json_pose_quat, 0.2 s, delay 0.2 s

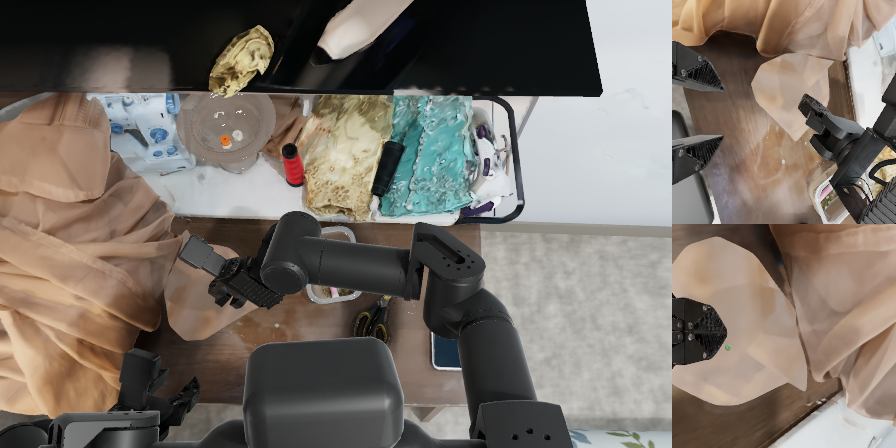R 382 228 35, 23 46 -86, 90 -44 0, 0. L 170 254 154, 56 -14 -82, -25 -97 0, 48. Camera -8 -29 1223, 40 2 -91, 1 -100 -1
{"right": {"position": [0.382, 0.228, 0.035], "rotation": [0.141, -0.817, -0.511, -0.227], "gripper": 0.000}, "left": {"position": [0.170, 0.254, 0.154], "rotation": [0.037, 0.945, -0.122, 0.300], "gripper": 0.048}}

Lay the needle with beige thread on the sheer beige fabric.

{"right": {"position": [0.381, 0.234, 0.025], "rotation": [0.145, -0.816, -0.510, -0.231]}}
